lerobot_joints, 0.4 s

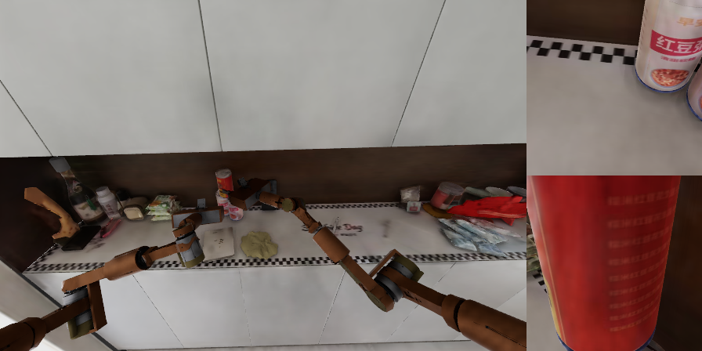R joints 154 -100 -105 -56 49 29 -30, 754 145 178, 62 78 -14, 78 -62 0, 80. L joints 39 80 -36 -107 10 103 -75, 662 244 126, 84 12 -53, 14 -99 1, 83. Base. Camera 114 4 618, 86 1 -52, 0 -100 -2
{"right_j1.pos": 153.5, "right_j2.pos": -100.0, "right_j3.pos": -105.1, "right_j4.pos": -55.7, "right_j5.pos": 49.1, "right_j6.pos": 28.8, "right_j7.pos": -29.9, "right_grip.pos": 95, "left_j1.pos": 39.1, "left_j2.pos": 79.9, "left_j3.pos": -36.5, "left_j4.pos": -107.4, "left_j5.pos": 10.3, "left_j6.pos": 102.6, "left_j7.pos": -74.9, "left_grip.pos": 99, "forward.pos": 0.0, "left.pos": 0.0, "turn_left.pos": 0.0}

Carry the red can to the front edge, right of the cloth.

{"right_j1.pos": 158.8, "right_j2.pos": -101.3, "right_j3.pos": -108.1, "right_j4.pos": -45.6, "right_j5.pos": 56.0, "right_j6.pos": 23.5, "right_j7.pos": -34.6, "right_grip.pos": 94, "left_j1.pos": 39.1, "left_j2.pos": 79.9, "left_j3.pos": -36.5, "left_j4.pos": -107.4, "left_j5.pos": 10.3, "left_j6.pos": 102.6, "left_j7.pos": -74.9, "left_grip.pos": 100, "forward.pos": 0.0, "left.pos": 0.0, "turn_left.pos": 0.0}
